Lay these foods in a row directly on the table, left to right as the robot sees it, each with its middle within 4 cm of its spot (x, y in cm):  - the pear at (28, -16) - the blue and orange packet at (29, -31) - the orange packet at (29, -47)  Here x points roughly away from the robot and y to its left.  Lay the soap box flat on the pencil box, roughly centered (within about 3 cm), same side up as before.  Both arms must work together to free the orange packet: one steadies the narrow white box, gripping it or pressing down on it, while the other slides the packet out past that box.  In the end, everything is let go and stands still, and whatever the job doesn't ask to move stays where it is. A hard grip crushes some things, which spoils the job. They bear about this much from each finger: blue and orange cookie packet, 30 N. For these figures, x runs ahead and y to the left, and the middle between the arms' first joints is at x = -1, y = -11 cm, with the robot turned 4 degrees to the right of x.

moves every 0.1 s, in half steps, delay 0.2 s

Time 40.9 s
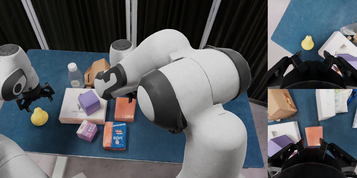C554 R487729403496600500598504481060e528594321 L401723391500600500583500556085e391588300

R493526500 L486520498
R498516501502496499500 L496514498
R498514501 L495516496
R494518499499496498500 L490516497
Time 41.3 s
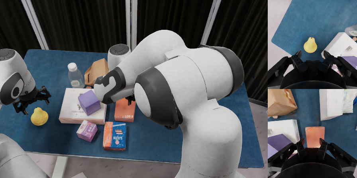C554 R486734402498600500599502487060e526595324 L396727390499600500584500554085e393587304

R497516500 L495514496
R498512501500496497500 L498512497
R498512501 L496512498
R496514501 L496512498
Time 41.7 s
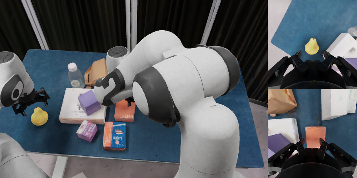C554 R486737402500600500599500489060e525597326 L393730390499600500584501554085e395586307

R497512502 L498508497
R501506502 L503504498
L505502497
L506502498
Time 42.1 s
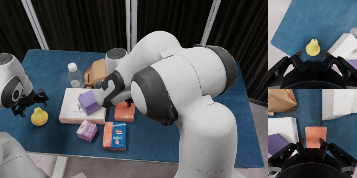C554 R485739402500600500599500490060e525597327 L392731390499600500584501554085e396586309

L505502497
L505500497
L505500497
L505500497
L505500497
L505500497
L505500497
L505500497
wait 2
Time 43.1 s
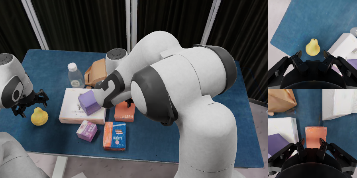C554 R485739402500600500599500490060e525597327 L393732389500600500584500554085e396586309

hold
hold
R497508507 L500516500
R498516514 L502532499
R501518512500500500505 L501542502
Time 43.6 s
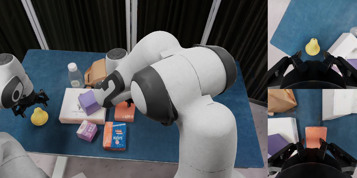C554 R485740402500600500599500490060e525598327 L393732389500600500584500554085e398586312

R505516507500500500505 L501540504
R507512500500498500510 L498534504
R510516498500498500507 L494538502
R513518498500500500512 L491544501e421526531
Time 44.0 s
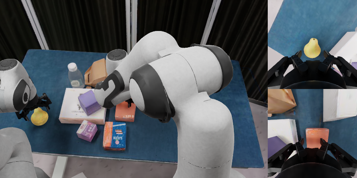C554 R485742404500600500599500490068e524600330 L394739389499600499584501554085e402587321

R513518498500500500507 L496546501e426530534
R510518498499500498510 L497532502e458520527
R509514499500500500506 L495510506
R504512499 L491492509501500502460
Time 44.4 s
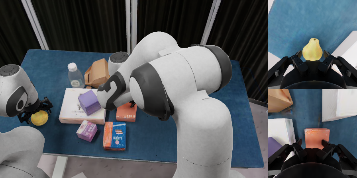C554 R487746403500600500600500490081e524601331 L394747388501600499584500554085e394590325

R502510499 L497496502501500502460
R519506496500502500500 L498498501500500500464
R537504494500506500500 L497498502503500500473
R561502486498510501500 L497498502500500500477
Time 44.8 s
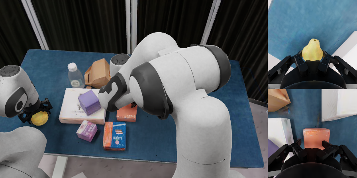C554 R489748403500600500599500490085e525601332 L393746389500600499584500554068e392591326

R566498483498512501500 L497498502500500500478
R567496477500512500500 L498482504500500500478
R563498475500510500500 L498466504
R563500471500508500500 L496448501
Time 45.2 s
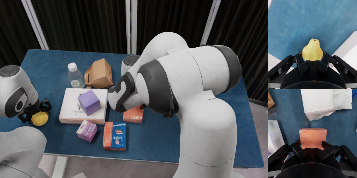C554 R502748401500600500598500481085e529599330 L394746389501600499584499554067e395590325

R564500470500508500500 L498444497
R563498468500506500500 L499440498e488488416
R562498466498504501500 L494428499e441498388
R561498465 L491410504e430504366
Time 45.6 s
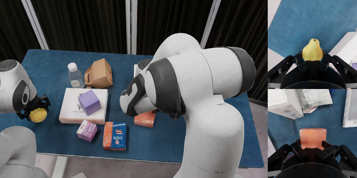C554 R516748395500600500597500475085e534596327 L394739389501600499584500554067e401587318

R561500465500502500500 L486398508503500505490e440508359
R559498462 L483422507503500508490e468506398
R559498462 L486460500502500506490e489504449
R560498460 L501502494
